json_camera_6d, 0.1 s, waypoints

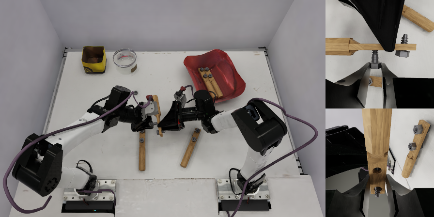R -3 71 928, -98 12 18, 21 47 86, 26. L -50 62 935, 82 17 55, 15 86 -49, 21. Camera 978, 0 -49 -87
{"right": {"position": [-0.003, 0.071, 0.928], "rotation": [-0.018, -0.876, 0.483, 0.214, 0.468, 0.857], "gripper": 0.026}, "left": {"position": [-0.050, 0.062, 0.935], "rotation": [0.557, -0.483, -0.676, 0.152, 0.859, -0.488], "gripper": 0.021}}

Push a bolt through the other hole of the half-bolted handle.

{"right": {"position": [-0.004, 0.071, 0.928], "rotation": [-0.020, -0.881, 0.472, 0.207, 0.459, 0.864], "gripper": 0.000}, "left": {"position": [-0.047, 0.060, 0.934], "rotation": [0.554, -0.484, -0.677, 0.149, 0.858, -0.492], "gripper": 0.000}}
